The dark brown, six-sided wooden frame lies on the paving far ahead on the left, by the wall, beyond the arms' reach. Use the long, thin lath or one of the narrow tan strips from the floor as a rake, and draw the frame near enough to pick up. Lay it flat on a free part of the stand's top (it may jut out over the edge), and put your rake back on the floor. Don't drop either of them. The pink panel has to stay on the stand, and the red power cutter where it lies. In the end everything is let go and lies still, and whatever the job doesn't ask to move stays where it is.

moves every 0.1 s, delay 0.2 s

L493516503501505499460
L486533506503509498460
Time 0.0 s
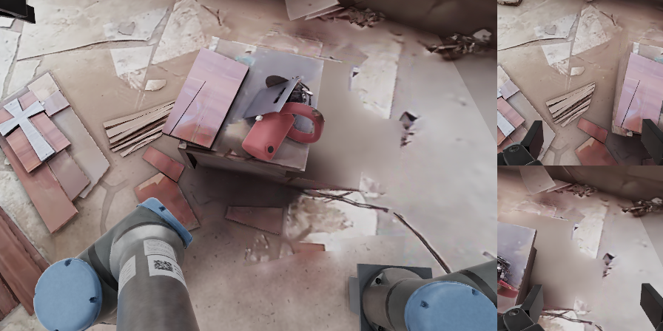C573 R593585320500586551600501498087 L412592330503588547600499496087

L477554510504515497460
L474562512505517497460
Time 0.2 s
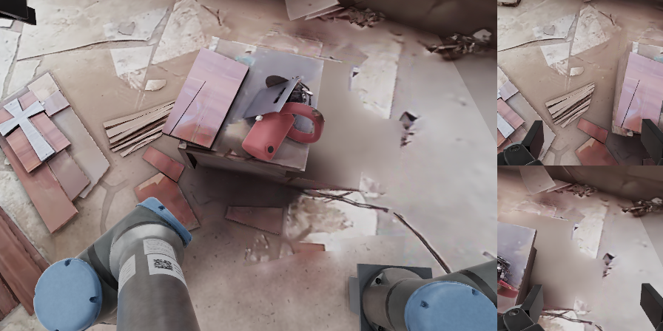C573 R593585320500586551600501498087 L410597331506588548600498490070

L471568513505519496471
L470569513506519496478
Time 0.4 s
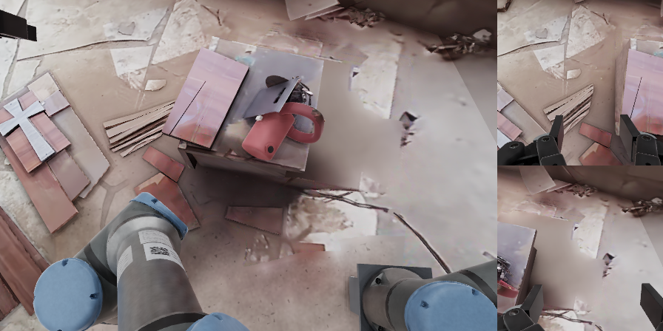C573 R593585320500586551600501498087 L405607333513586549598497480047

L470569513506519496492
L471569513505519496500
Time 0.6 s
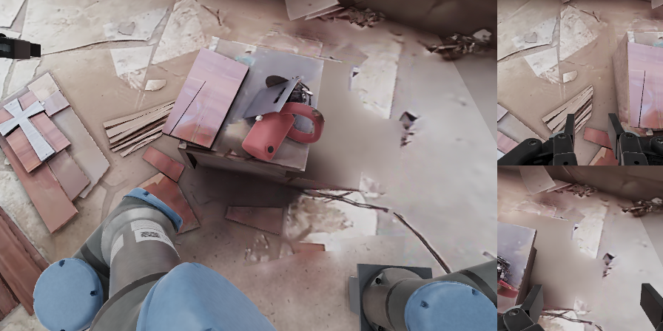C573 R593585320500586551600501498087 L400620335521584550595495468025

L471568513505519496500
L471569513505519496500
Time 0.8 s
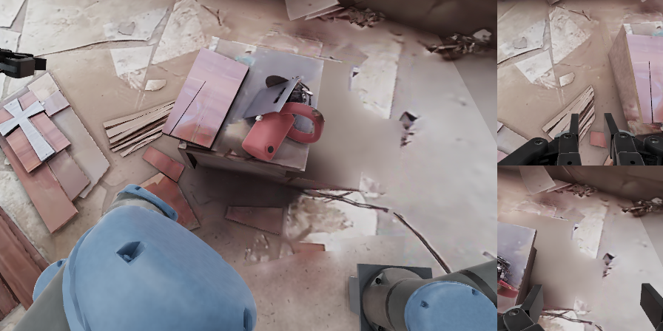C573 R593585320500586551600501498087 L394632337529581550590494457025

L471569512506519496500
L471569512505519496500
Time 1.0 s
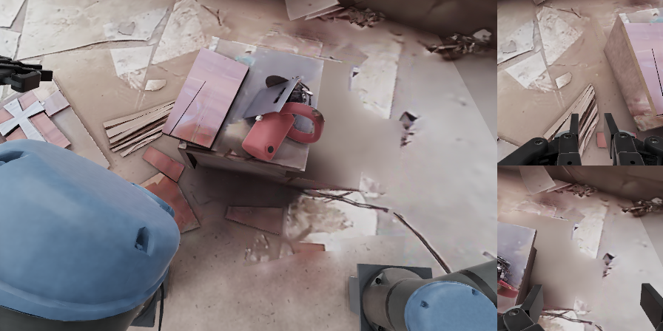C573 R593585320500586551600501498087 L389645340537579549584494446025

L471568512506519496500
L470568513506519496500
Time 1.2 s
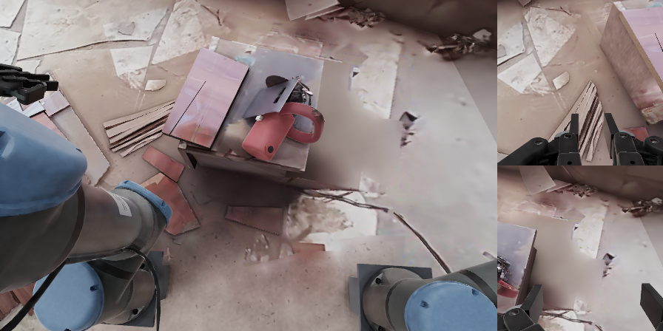C573 R593585320500586551600501498087 L384657342545576546576494436025

L470569512506519496500
L470569512505519496500
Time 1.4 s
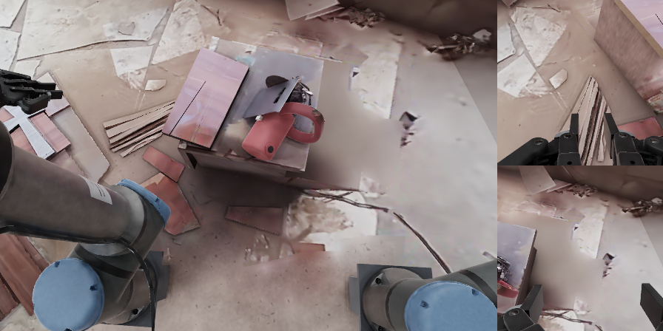C573 R593585320500586551600501498087 L379670344553573543568494427025

L471569511505519496500
L471569512505519496500
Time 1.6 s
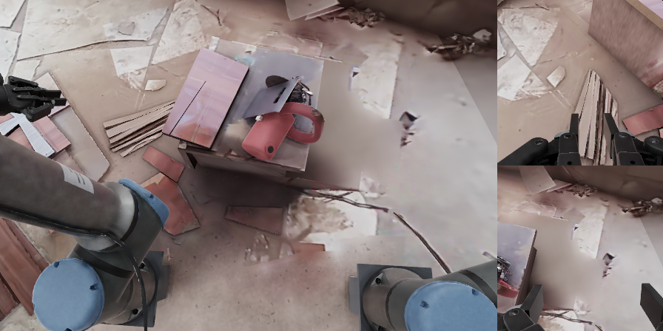C573 R593585320500586551600501498087 L373682346559571539559496419025

L477568511505517497500
L481568511504516497500
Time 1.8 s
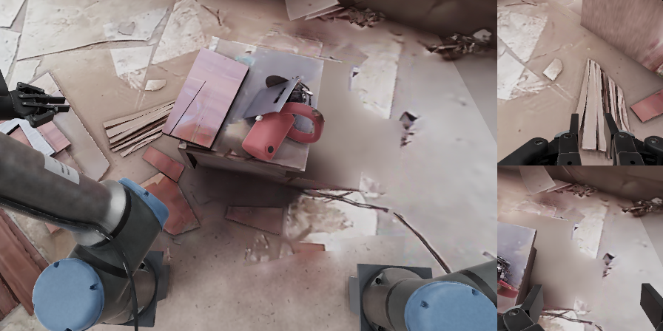C573 R593585320500586551600501498087 L368694348565568534548497413025

L493564510503511498500
L501562510502508498500
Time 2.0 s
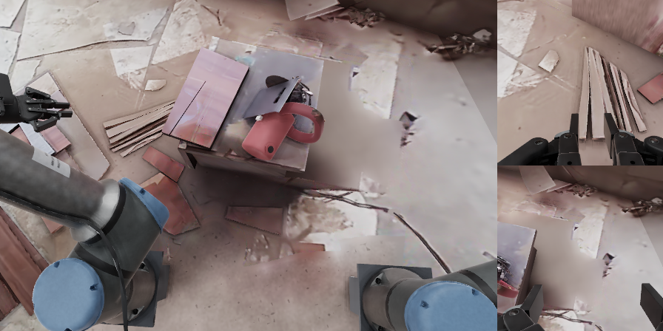C573 R593585320500586551600501498087 L364707350569566529539499408025

L513556508501503499500
L516552507
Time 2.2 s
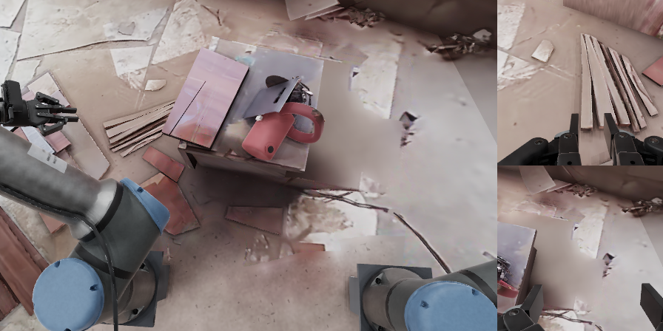C573 R593585320500586551600501498087 L364718352572565526534500406025

L517538505
L515528504
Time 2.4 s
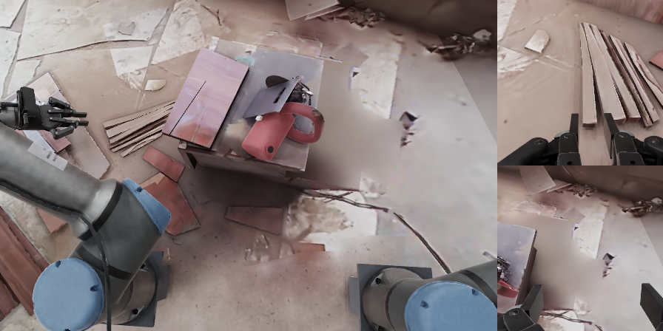C573 R593585320500586551600501498087 L367728354572564525533500406025

L509513503
L504506501
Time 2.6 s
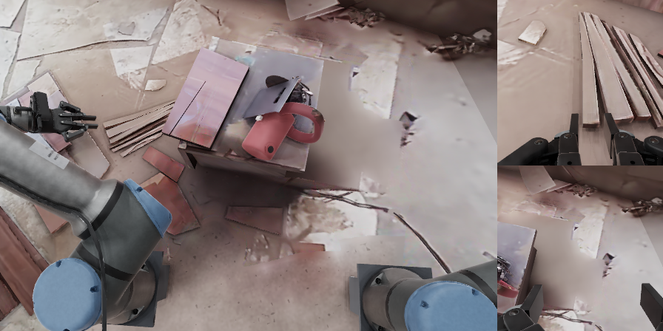C573 R593585320500586551600501498087 L369733354572564525533500406025

hold
hold
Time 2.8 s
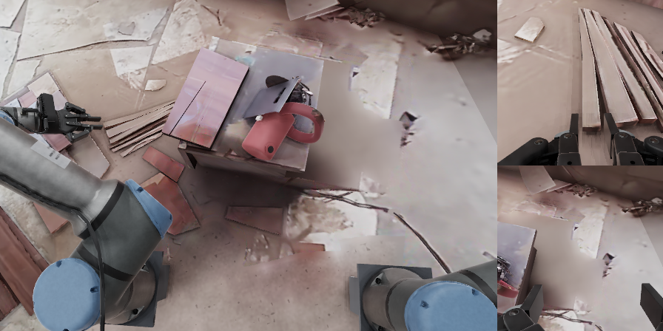C573 R593585320500586551600501498087 L370734355572564525533500406025

L503502501
L505504501
L506504501
L505504501
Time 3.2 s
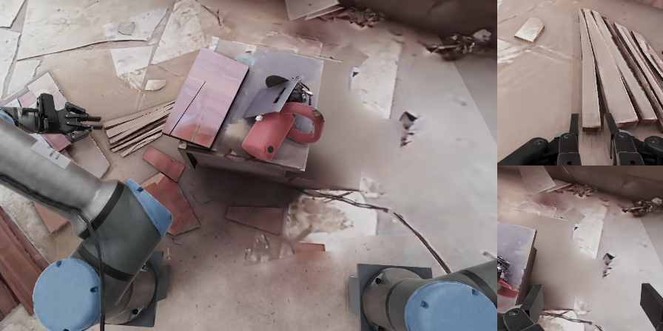C573 R593585320500586551600501498087 L371735355572564525533500406025

L506504502
L506505502
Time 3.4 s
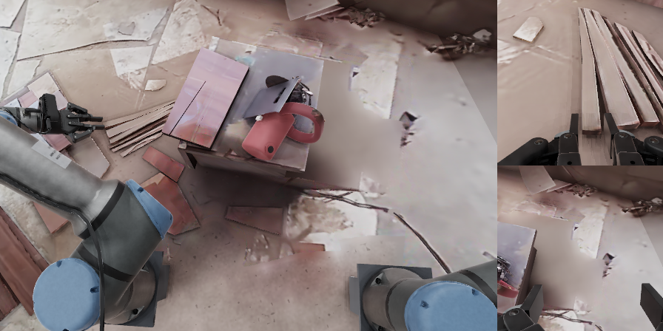C573 R593585320500586551600501498087 L372735355572564525533500406025

L506504501
L505504501
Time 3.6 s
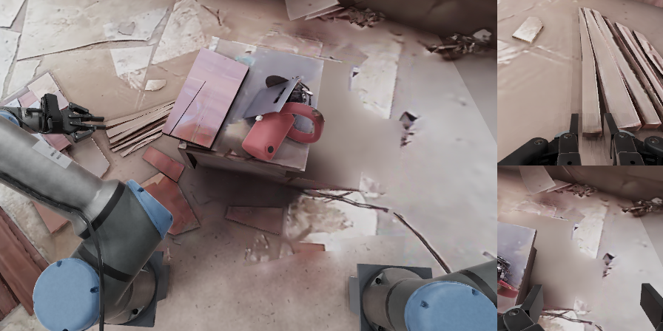C573 R593585320500586551600501498087 L373736355572564525533500406025

L505504501
L503503501
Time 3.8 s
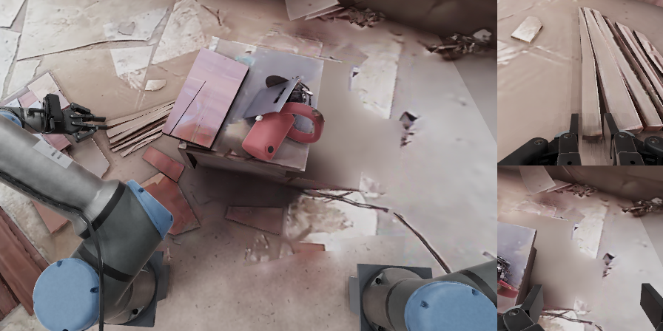C573 R593585320500586551600501498087 L373737356572564525533500406025

L503502501
L503502502
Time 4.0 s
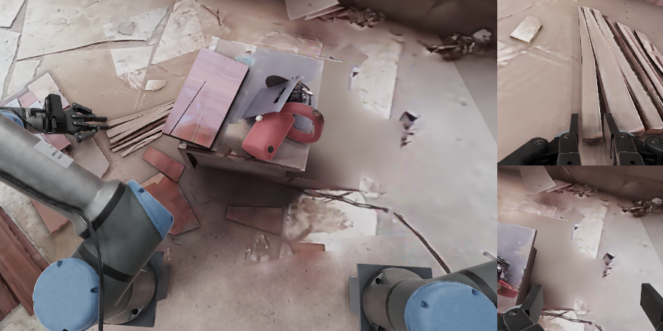C573 R593585320500586551600501498087 L374738356572564525533500406025

L504502502
L504502502
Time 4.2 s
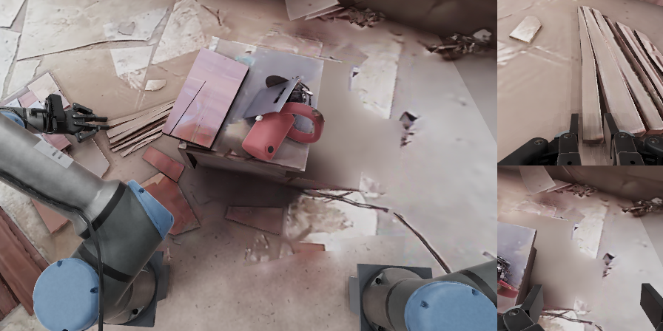C573 R593585320500586551600501498087 L374738356572564525533500406025

L503501501
L503502501
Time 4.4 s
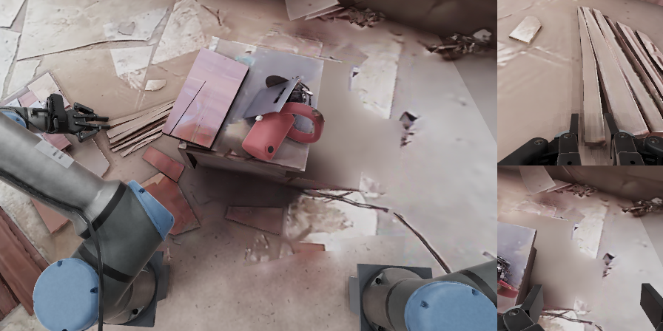C573 R593585320500586551600501498087 L375738356572564525533500406025

L503502501
L503502502
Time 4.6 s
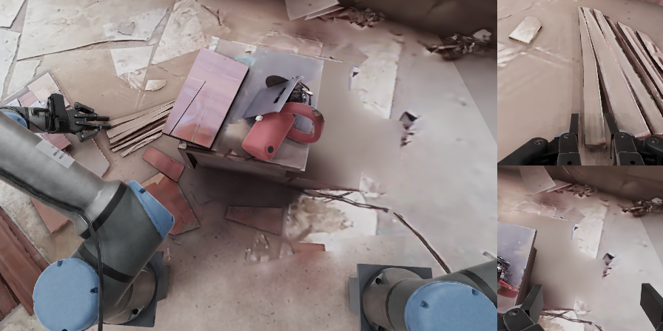C573 R593585320500586551600501498087 L375738357572564525533500406025

L503502501
L503502501
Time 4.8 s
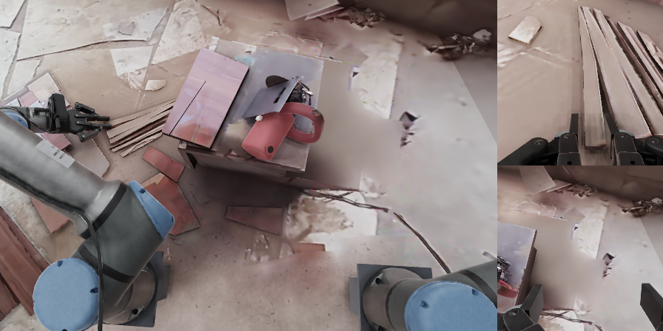C573 R593585320500586551600501498087 L376738357572564525533500406025

L503502501
L503501502
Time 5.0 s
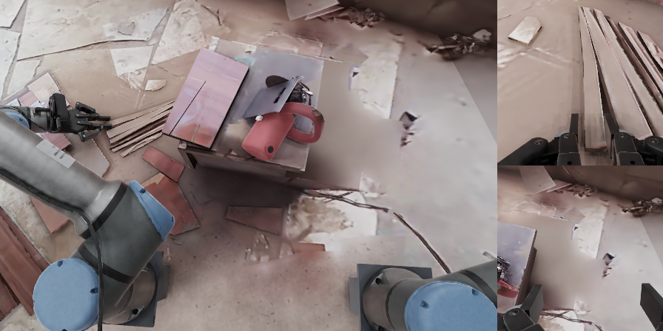C573 R593585320500586551600501498087 L376739357572564525533500406025

L503502501
L503502501
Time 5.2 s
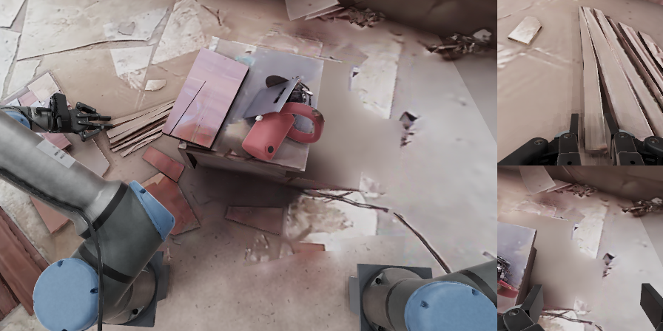C573 R593585320500586551600501498087 L376739357572564525533500406025

L502501501
hold
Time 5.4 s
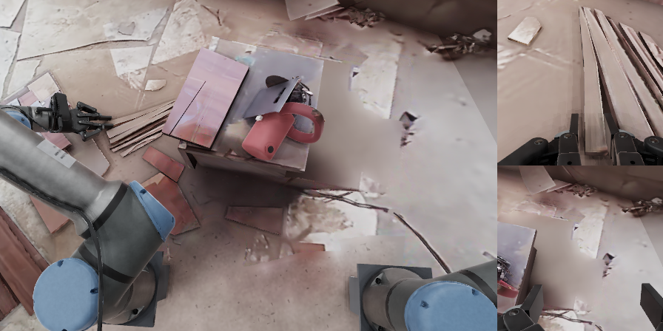C573 R593585320500586551600501498087 L377739357572564525533500406025

hold
hold
